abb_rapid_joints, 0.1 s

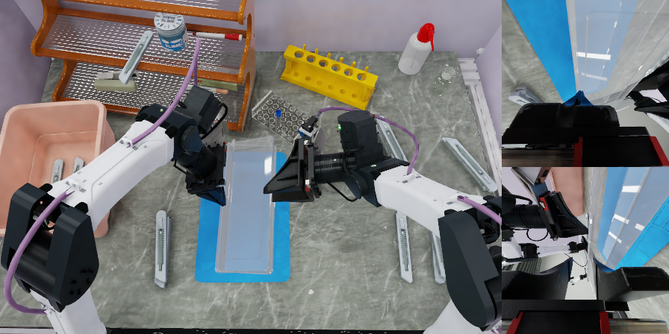R joints 20 106 57 5 -62 49, 301 -22 125, 3 95 -32, 1 -32 -95, 41. L joints -27 112 87 -57 17 -26, 296 82 84, -1 -34 -94, -2 -94 34, 0. Camera 14 -5 845, 42 3 -91, 2 -100 -3
T_ROB_R: MoveAbsJ [19.9,106.4,57.3,5.5,-61.5,49.2], vmax, fine, tool0;
T_ROB_R: g_MoveTo 40.5;
T_ROB_L: MoveAbsJ [-27.2,112.1,87.1,-57.1,17.3,-26.4], vmax, fine, tool0;
T_ROB_L: g_MoveTo 0.0;

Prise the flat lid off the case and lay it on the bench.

T_ROB_R: MoveAbsJ [19.8,106.7,56.6,5.6,-60.3,49.2], vmax, fine, tool0;
T_ROB_R: g_MoveTo 40.2;
T_ROB_L: MoveAbsJ [-27.8,113.0,86.2,-55.3,17.1,-25.5], vmax, fine, tool0;
